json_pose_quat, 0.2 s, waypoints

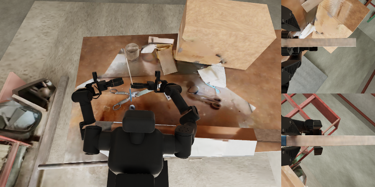R 470 63 249, -15 97 18, 72 23 -66, 26. L 480 137 302, 33 -94 0, -73 -25 64, 66. Camera -169 -26 1324, 47 2 -88, 4 -100 0
{"right": {"position": [0.470, 0.063, 0.249], "rotation": [0.724, -0.563, -0.303, -0.259], "gripper": 0.026}, "left": {"position": [0.480, 0.137, 0.302], "rotation": [0.581, 0.681, -0.190, 0.404], "gripper": 0.066}}

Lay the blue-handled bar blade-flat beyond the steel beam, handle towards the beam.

{"right": {"position": [0.470, 0.063, 0.257], "rotation": [0.728, -0.554, -0.303, -0.264], "gripper": 0.005}, "left": {"rotation": [0.580, 0.681, -0.190, 0.404], "gripper": 0.065}}
